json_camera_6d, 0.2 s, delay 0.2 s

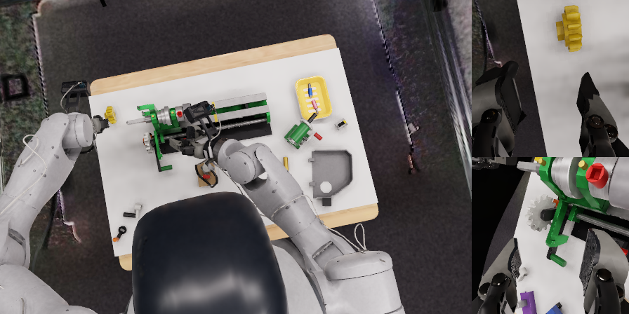R -151 -51 1223, -77 -27 58, 64 -35 68, 58. L -397 -97 1286, -4 -16 99, 99 -10 2, 50. Camera 1361, 0 -15 -99
{"right": {"position": [-0.151, -0.051, 1.223], "rotation": [-0.025, -0.896, -0.443, 0.642, -0.355, 0.679], "gripper": 0.058}, "left": {"position": [-0.397, -0.097, 1.286], "rotation": [-0.097, -0.982, -0.163, 0.994, -0.103, 0.024], "gripper": 0.050}}

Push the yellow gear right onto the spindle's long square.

{"right": {"position": [-0.151, -0.051, 1.223], "rotation": [-0.026, -0.896, -0.443, 0.642, -0.354, 0.680], "gripper": 0.058}, "left": {"position": [-0.370, -0.113, 1.284], "rotation": [-0.227, -0.968, -0.112, 0.971, -0.234, 0.058], "gripper": 0.049}}
